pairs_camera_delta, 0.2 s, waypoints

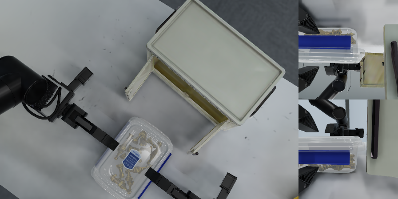R 3 201 875, -79 -54 28, 14 28 95, 69. L -97 128 887, 79 60 7, 15 -8 -99, 66. Camera 954, 0 -18 -98

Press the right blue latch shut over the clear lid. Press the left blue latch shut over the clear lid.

R: position x=+4 y=+4 z=+1 rotation rx=+2.1 ry=-2.6 rz=+0.4 grip=-33 | L: position x=-2 y=+0 z=+0 rotation rx=-1.9 ry=+2.4 rz=-0.3 grip=-31
